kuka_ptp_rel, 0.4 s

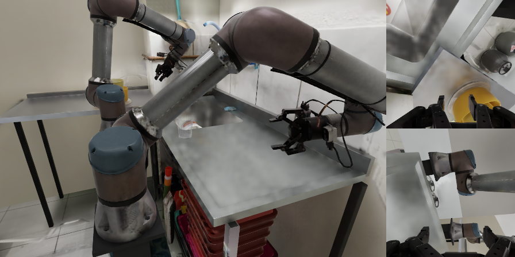R joints 76 -40 63 -33 -81 -80, 478 -230 151, -89 41 -18, -11 19 98, 88. L joints 112 -78 99 -81 -63 -106, 304 682 203, -57 27 -78, -75 -56 35, 44. Camera 8 -755 442, 33 87 -38, 94 -35 0

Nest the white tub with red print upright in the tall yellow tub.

L: PTP_REL {A1 -8.54, A2 13.56, A3 -2.60, A4 -4.43, A5 3.48, A6 3.14}
L: GRIP(43.9)
